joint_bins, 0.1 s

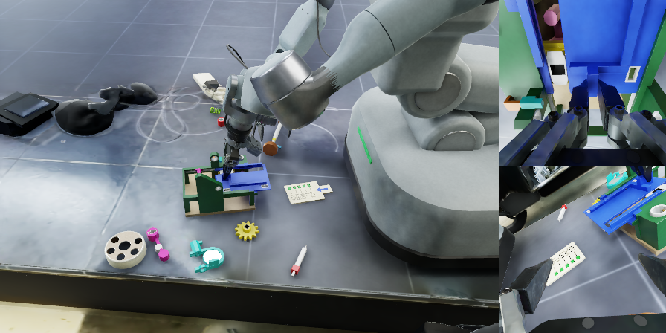R joints -48 38 -39 64 53 24 -56, 270 -160 107, 8 92 -39, 90 -24 -37, 92. L joints 5 -76 78 -79 46 3 62, 427 -11 83, 26 3 -97, -12 99 0, 10. Camera 368 863 873, -1 -76 -65, -100 2 0

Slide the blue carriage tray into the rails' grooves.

128 128 128 128 128 128 128 232 127 127 127 134 128 123 126 0
